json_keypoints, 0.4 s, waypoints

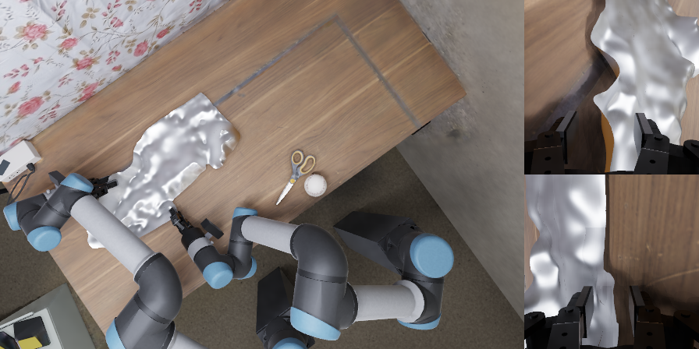R 539 297 32, 81 9 -58, -57 -6 -82, 28. L 751 407 57, -14 -82 -55, -62 -36 70, 42. Camera 412 47 1429, 5 -4 -100, -59 -81 0
{"right": {"points": [441.4, 286.6, 101.5, 552.5, 299.0, 51.9, 525.2, 296.0, 12.9]}, "left": {"points": [767.9, 505.5, 122.9, 731.7, 395.5, 78.7, 770.1, 417.7, 35.5]}}

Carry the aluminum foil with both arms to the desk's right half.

{"right": {"points": [442.6, 285.9, 101.3, 553.7, 298.3, 51.6, 526.4, 295.3, 12.7]}, "left": {"points": [768.2, 503.7, 127.7, 732.0, 393.9, 83.1, 770.7, 416.1, 40.1]}}
